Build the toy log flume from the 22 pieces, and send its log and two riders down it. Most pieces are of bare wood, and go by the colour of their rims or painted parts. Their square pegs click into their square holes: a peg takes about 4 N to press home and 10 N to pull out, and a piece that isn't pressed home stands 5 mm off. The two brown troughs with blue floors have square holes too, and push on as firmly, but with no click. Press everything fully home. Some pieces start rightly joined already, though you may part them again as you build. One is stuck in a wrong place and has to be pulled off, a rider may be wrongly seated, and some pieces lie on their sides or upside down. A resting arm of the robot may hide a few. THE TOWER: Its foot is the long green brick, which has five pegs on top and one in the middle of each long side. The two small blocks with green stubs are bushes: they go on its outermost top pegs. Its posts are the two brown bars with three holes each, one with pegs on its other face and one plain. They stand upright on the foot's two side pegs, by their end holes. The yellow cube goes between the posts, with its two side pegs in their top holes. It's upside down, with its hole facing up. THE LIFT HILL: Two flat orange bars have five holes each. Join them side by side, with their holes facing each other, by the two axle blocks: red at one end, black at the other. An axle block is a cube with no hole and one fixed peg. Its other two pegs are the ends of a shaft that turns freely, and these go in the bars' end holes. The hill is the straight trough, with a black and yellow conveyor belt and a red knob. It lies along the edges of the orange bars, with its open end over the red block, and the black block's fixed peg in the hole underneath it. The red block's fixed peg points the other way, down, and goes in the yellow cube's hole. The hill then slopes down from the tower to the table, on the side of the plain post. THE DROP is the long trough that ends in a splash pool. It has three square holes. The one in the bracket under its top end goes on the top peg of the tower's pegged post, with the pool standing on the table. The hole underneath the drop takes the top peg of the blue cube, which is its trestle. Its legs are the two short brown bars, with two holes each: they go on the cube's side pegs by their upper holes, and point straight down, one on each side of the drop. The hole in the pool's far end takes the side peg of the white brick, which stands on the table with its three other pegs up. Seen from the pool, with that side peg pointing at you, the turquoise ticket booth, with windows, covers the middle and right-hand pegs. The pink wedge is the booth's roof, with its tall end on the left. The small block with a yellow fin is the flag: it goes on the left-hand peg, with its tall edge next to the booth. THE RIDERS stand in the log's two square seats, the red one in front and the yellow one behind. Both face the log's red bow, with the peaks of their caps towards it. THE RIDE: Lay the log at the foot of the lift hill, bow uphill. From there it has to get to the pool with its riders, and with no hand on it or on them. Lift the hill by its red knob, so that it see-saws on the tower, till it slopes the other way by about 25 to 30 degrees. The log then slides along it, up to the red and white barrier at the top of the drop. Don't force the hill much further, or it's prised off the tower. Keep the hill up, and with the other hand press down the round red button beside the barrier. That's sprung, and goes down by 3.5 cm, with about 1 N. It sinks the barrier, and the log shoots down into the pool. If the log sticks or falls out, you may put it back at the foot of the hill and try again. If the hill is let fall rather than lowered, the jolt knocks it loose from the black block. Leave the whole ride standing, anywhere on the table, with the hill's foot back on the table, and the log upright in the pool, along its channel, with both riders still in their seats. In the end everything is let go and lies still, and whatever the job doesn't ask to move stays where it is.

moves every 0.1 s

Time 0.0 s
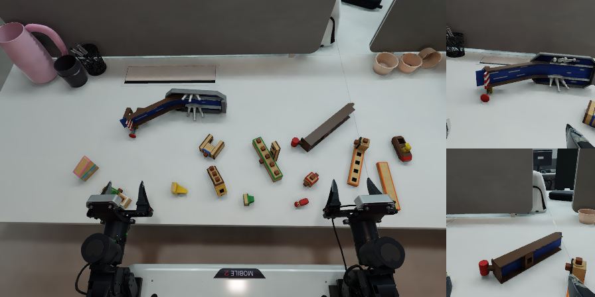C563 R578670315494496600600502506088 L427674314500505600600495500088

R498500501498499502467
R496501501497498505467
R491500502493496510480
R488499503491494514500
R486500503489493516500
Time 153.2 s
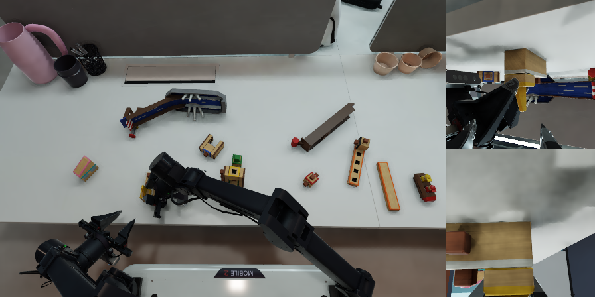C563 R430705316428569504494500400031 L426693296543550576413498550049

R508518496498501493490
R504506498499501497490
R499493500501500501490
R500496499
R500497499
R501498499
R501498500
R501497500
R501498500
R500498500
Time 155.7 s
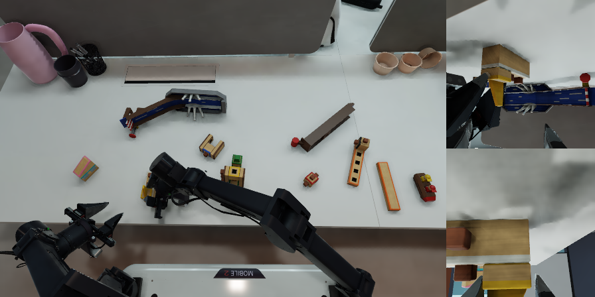C563 R432703316429571505493500400040 L417689301545561566417501556055

R519482500 L469497514485503506500
R520482501 L468498515485503507500
R513492501 L469500516486502507500
R506499501 L469500516487502507500
R502504500 L470502517487502508500
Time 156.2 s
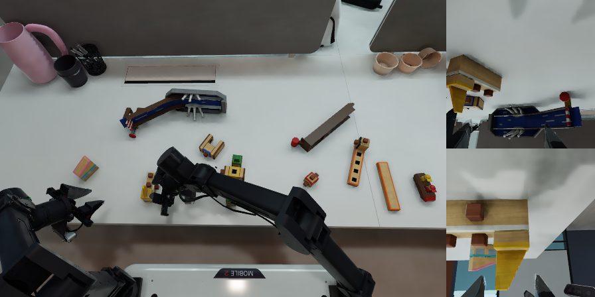C563 R437697316429570506493500400040 L403687310542576550420505559055

R502504500 L470503519487502508500
R502503500 L470505520488501509500
R501503500 L470506520489501509500
R501502501 L472506521489501509500
R501502500 L472507521489501509500
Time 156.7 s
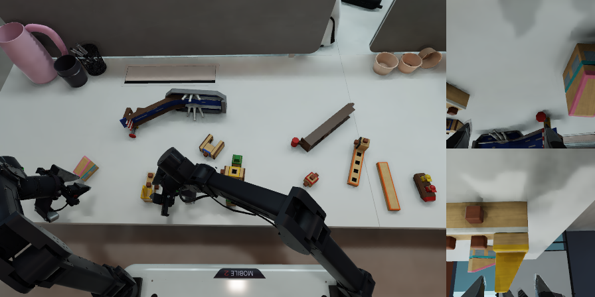C563 R438697316429570505493500400040 L390688321534587536421505562055

R501502501 L475508520490500509500
L477508518491500509500
L483507514493500507500
L486505510495500506500
L489505507496500505500
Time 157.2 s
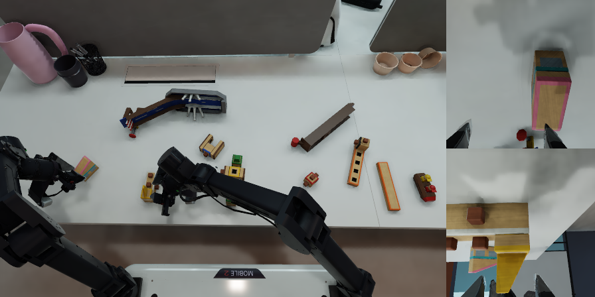C563 R438697316429570505493500400040 L383692330527593527422505562055

L489504507496500506500
L489504507496500506500
L489504507496499505500
L490505507497499505500
L491505507497500505500
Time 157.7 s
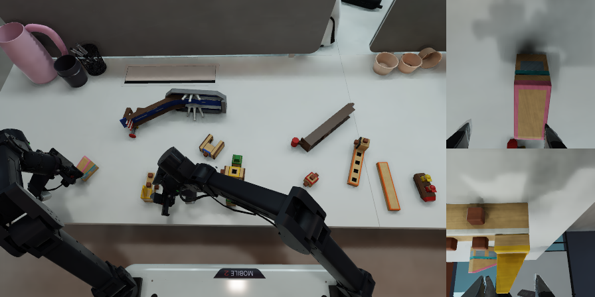C563 R438697316429570505493500400040 L380694334523595523422504563055

L490506508497500505500
L490506508497500506500
L492507506498499505500
L493506505498499505500
L493506504499499504500
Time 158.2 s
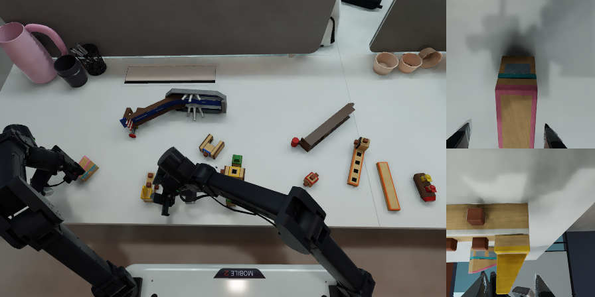C563 R438698316429570505493500400040 L379698337520596520422503563055

L495506503499500503500
L495506502500500503500
L496506501499500503500
L496505501499500503500
L496504500499499503500
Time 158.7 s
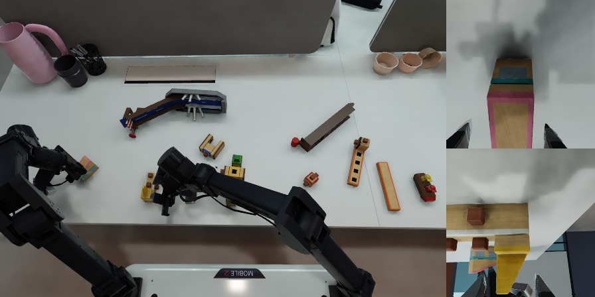C563 R438698316429570505493500400040 L379700338520596520422503563055

L496502499499499503500
L495501499499499503500
L495500500499500503500
L495500499
L495500499
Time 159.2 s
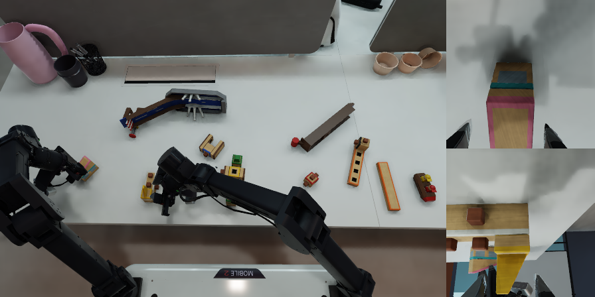C563 R438698316429570505493500400040 L379701338519596519422503563055

L496499500
L498499501
L499499501
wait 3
L500502500
L501505501
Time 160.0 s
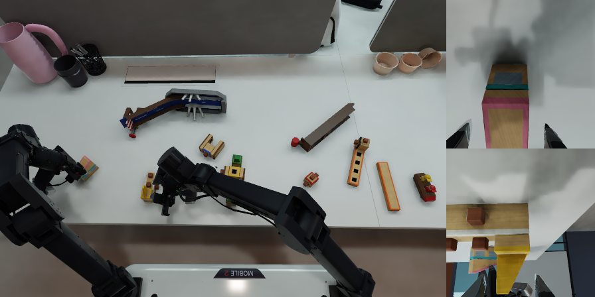C563 R438698316429570505493500400040 L378701338518597520422501563055

L501509501
L502512501
L502514501
L502513501
L502513501
